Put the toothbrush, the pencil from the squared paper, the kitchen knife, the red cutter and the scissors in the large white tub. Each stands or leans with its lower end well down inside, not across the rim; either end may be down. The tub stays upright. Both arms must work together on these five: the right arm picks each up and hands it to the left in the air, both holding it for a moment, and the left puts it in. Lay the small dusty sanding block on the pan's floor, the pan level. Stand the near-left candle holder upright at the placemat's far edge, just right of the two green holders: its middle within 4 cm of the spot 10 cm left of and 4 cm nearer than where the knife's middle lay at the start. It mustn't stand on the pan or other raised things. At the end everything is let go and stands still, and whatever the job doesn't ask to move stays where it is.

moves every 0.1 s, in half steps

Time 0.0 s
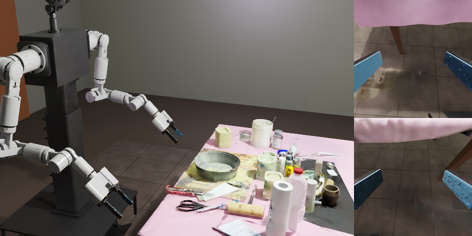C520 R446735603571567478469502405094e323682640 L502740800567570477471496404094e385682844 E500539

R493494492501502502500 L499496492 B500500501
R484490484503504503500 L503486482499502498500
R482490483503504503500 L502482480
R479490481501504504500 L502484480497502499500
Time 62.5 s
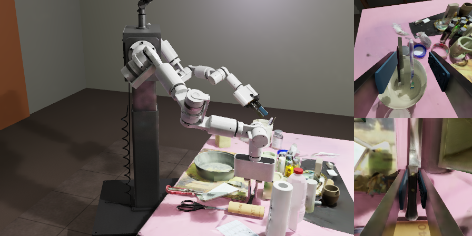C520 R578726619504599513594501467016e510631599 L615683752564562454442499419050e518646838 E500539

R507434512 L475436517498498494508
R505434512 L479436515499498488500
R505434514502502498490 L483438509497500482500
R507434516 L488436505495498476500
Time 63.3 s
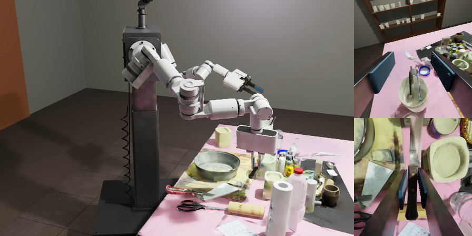C520 R581698627510597522590501456016e508621592 L609654755582534453446514417054e509657843 E500539

R512434531522524495490 L488436501494496470500
R512434533524524495490 L490436501494498470500
R512434533526524496490 L488434503496498470500
R510434531526524496490 L488434503496498468500
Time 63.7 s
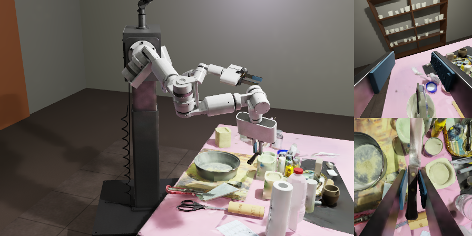C520 R584683635519591538580508441016e504618588 L606639756588511454452523415054e502663842 E500539

R510434531528524498490 L488436503494498468500
R512434531528522500490 L488434503494498470500
R507462518514512499490 L492464502497498484500
R502492504 L498494500
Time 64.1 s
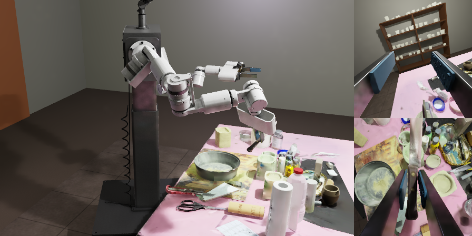C520 R586673640526584548572516433016e501616586 L604628756589495454457527414054e497666840 E500539

hold
hold
hold
R504498508504502500490e502502502
R512496533512506503490e508510506
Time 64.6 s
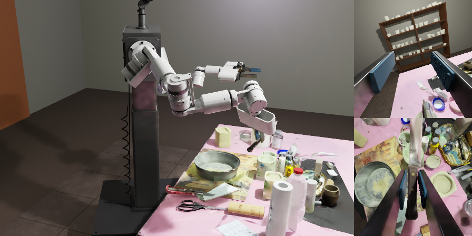C520 R586673642526583549571518432016e501617586 L604628756589495454457527414054e497666840 E500539

R522490567524512505490e517518515
R530482598534516508490e523528523
R537472620543520512490e530536532
R542460641553524517490e534540542
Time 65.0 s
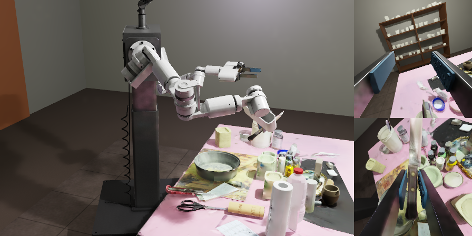C520 R594667664529568567559543431016e507623592 L604628756589495454457527414054e497666840 E500539

R545450653559528523490e537544548
R547438657564528532490e539548558
R547428657568526538490e540548566
R546424649570526544490e536546572
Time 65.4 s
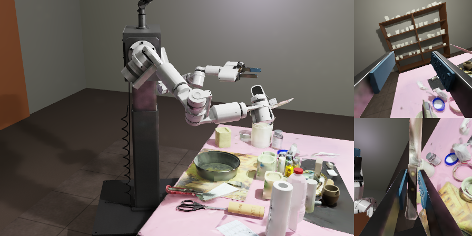C520 R604653698532537587527585454016e515633605 L604628756589495454457527414054e497666840 E500539

R544422641571526552490e534546576
R545422629571522558490e529542580
R541430617569518560490e527538584
R540440604565516562490e521534581
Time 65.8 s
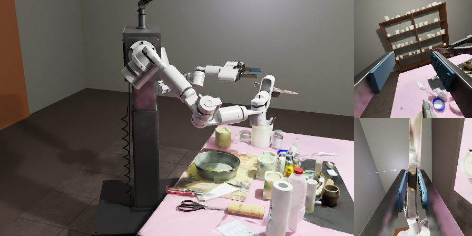C520 R614637725539504592479598504016e522641622 L604628756589495454457527414054e497666840 E500539

R537450592559512559490e517528579
R533460580555508557490e514522575
R528472572549506555490e510518569
R523482561539504548490e507514560
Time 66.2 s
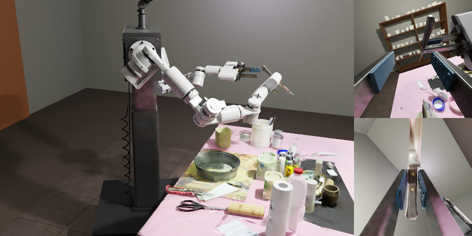C520 R621629741547487587443571541016e525646637 L604628756589495455457527414054e497666840 E500539

R517488547532502538490e505510550
R512494535522500527490e502506536
R507498520513500517490e503502520
R502498508504500506490e500502506
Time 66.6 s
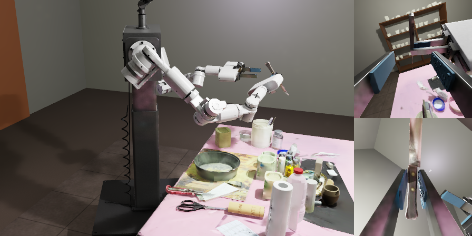C520 R624629747550484585432552551016e525647644 L604628756589495455457527414054e497666840 E500539

hold
hold
hold
hold
L527476482
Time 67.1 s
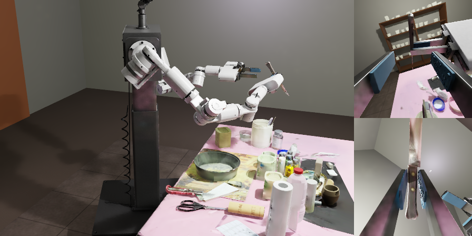C520 R624629747551484585431552551016e525647644 L605628755589495455458527414054e498664839 E500539

L554452463
L561440456500502500500
L561440456e572426476
L534464476e545454491
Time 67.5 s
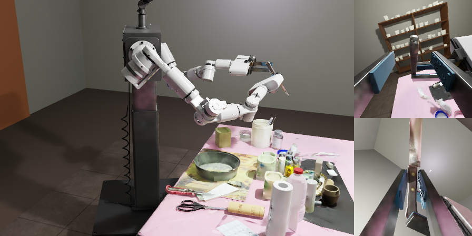C520 R624629747550484585431552551016e525647644 L618618748589495455457527414054e510654833 E500539

L508486496
hold
hold
hold
L500500500502500500460
